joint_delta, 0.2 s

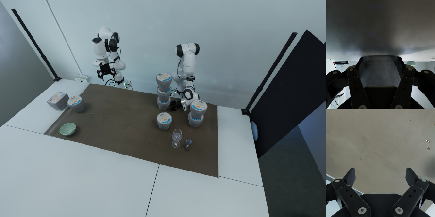R joints 9 -12 12 -100 2 92 -9, 460 -202 386, 6 2 -100, 53 -84 1, 88. L joints 19 -5 -4 -163 -68 113 -23, 318 318 16, 11 -86 -50, 99 13 1, 64. Camera 1379 522 1171, -66 -16 -74, -24 97 0

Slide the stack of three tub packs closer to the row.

R504480499477513514492500 L484489484503484501477499
